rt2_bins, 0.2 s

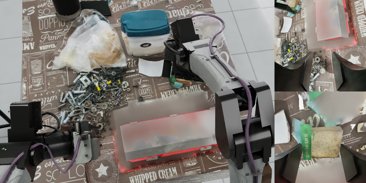R 479 -117 20, 41 -3 -91, -14 -99 -3, 75. L 236 117 148, 30 -83 -46, -91 -11 -41, 38. Camera -1 -1 868, 45 3 -89, 1 -100 -2

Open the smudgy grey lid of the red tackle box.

0 124 124 150 128 130 130 32 128 128 128 128 128 128 145
